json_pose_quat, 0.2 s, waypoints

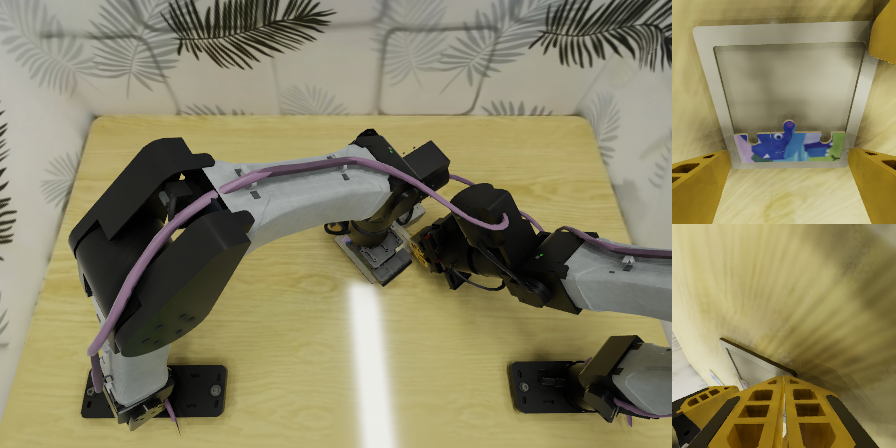R 220 -88 16, 38 47 -80, -69 -43 -58, 0. L 212 3 23, -1 1 -100, -78 -63 0, 90. Camera 9 53 633, 37 -1 -93, -1 -100 1
{"right": {"position": [0.220, -0.088, 0.016], "rotation": [0.313, -0.844, 0.431, -0.064], "gripper": 0.000}, "left": {"position": [0.212, 0.003, 0.023], "rotation": [0.003, -0.903, 0.430, 0.007], "gripper": 0.090}}

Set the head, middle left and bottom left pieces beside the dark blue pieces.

{"right": {"rotation": [0.313, -0.844, 0.430, -0.063]}, "left": {"position": [0.212, 0.001, 0.020], "rotation": [0.001, -0.903, 0.429, 0.005]}}
